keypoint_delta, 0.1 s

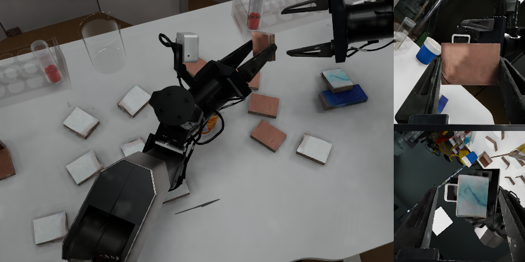R 157 550 449, -94 34 10, 21 77 -61, 62. L 99 555 419, 74 -26 62, 32 -68 -66, 56. Camera 741, 0 90 44, 100 0 0

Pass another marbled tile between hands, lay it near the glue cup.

R525499505500511504512520505 L491503469491550536511494479
